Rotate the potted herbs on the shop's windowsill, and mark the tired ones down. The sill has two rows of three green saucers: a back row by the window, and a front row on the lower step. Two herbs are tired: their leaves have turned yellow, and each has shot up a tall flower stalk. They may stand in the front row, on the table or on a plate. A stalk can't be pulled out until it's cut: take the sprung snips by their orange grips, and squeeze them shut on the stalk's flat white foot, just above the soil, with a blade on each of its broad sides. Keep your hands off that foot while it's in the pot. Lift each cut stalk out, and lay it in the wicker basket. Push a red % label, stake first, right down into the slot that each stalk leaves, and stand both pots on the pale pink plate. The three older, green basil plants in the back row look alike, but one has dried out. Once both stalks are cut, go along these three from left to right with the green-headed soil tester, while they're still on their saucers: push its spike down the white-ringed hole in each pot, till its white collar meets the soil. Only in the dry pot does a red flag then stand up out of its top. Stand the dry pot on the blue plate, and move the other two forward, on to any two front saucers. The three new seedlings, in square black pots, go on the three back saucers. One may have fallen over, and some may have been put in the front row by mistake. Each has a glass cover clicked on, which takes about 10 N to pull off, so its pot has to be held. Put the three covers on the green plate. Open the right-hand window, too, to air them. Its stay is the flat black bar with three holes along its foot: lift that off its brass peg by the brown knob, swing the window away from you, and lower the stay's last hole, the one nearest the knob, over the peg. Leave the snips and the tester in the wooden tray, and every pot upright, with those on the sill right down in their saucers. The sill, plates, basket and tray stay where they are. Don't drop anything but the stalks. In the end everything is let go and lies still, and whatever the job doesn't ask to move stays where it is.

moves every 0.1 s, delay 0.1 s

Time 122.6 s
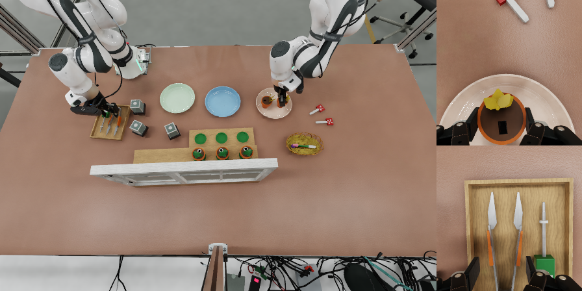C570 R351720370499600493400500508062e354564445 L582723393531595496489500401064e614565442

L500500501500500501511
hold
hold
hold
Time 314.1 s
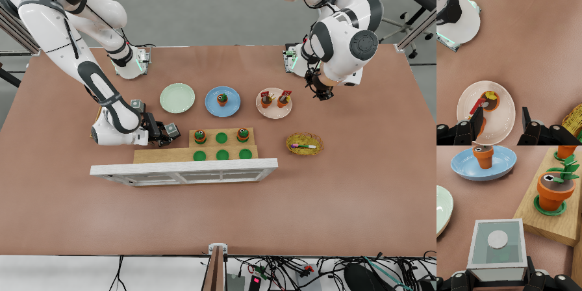C570 R436724346564570531544500410061e369586399 L597675375512595529554519418054e554603467

R500465500500487500490
R500465498499479501490
R500468494499474502490
R500479491499481502490
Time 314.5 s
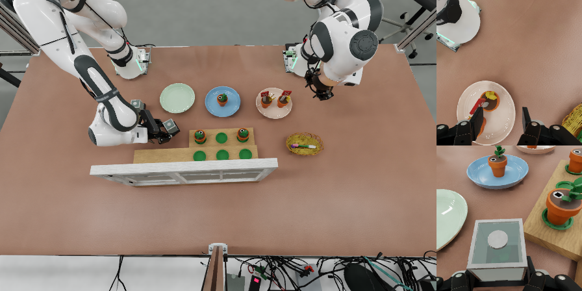C570 R436717349561569540555499416061e368584401 L597675375512595529554519418054e554603467

R501489490500489503490
R501498491500494503490
R500502493500496503490
R501503493500497503490
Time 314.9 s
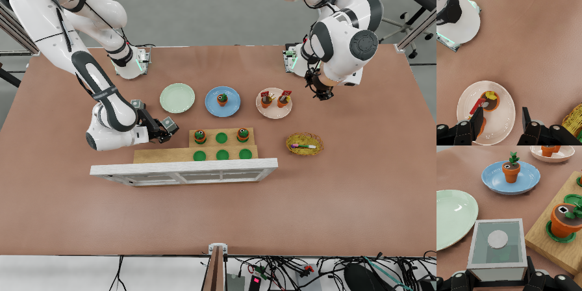C570 R436712348557569545563498423061e368584401 L597675375512595529554519418054e554603467

R501502492500497503490
R502501493500498503490
R503500494
R502500496
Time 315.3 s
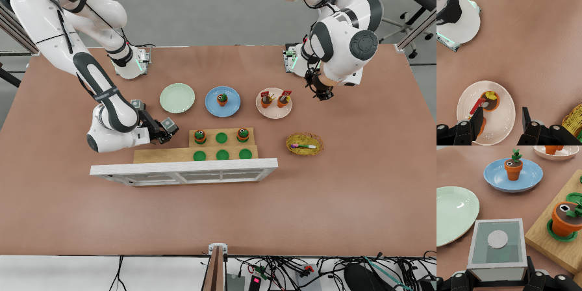C570 R436713347555570546566499424061e369585400 L597675375512595529554519418054e554603467

hold
hold
hold
hold
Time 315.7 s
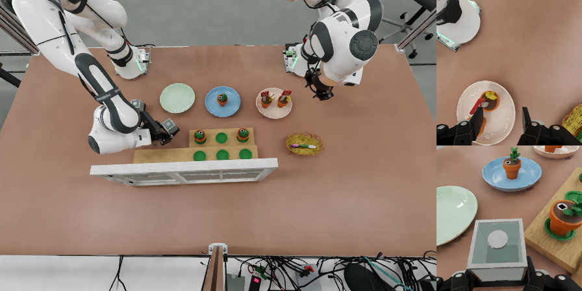C570 R436713346554570547565500424061e370586399 L597675375512595529554519418054e554603467

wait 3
L485502498499508500500
L470503495497516500500
L471504496497515500500
L464505495496519499500
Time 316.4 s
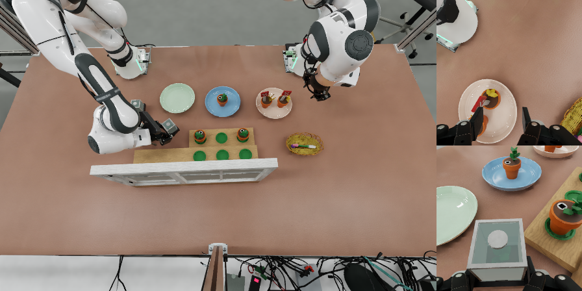C570 R436713346554570547565500424061e369586399 L593676374513595528548519414054e554603469

L462506495495522499500
L471505495496518499500
L468505494496520499500
L465505492495522500500
